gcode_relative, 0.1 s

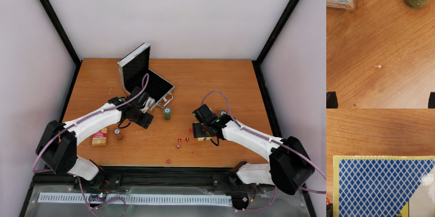R 230 -175 78, 40 3 -92, 10 -99 1, 64. L 271 107 115, 33 -23 -92, -54 -84 2, 66. Camera -175 4 934, 52 1 -85, 1 -100 -1

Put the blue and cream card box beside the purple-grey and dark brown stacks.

T1 G91 G1 X0.5 Y-14.0 Z-2.1 A0.0 B-0.1 C-0.9 S23.3
T2 G91 G1 X5.1 Y-8.8 Z-0.4 A0.1 B0.1 C-0.8 S66.1
